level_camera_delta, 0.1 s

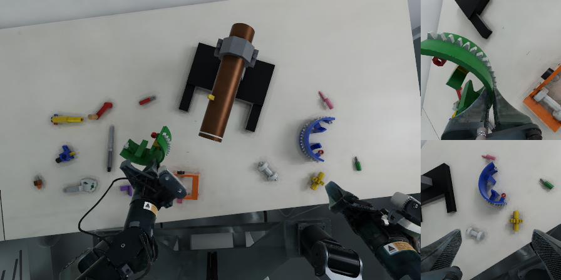R 309 499 -120, -4 87 49, 82 31 -48, 100. L -152 553 -52, -5 79 62, 49 56 -67, 6. Camera 696, -1 100 2, 100 1 0

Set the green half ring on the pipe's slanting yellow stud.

R470500510496496514496 L503505491502517510494
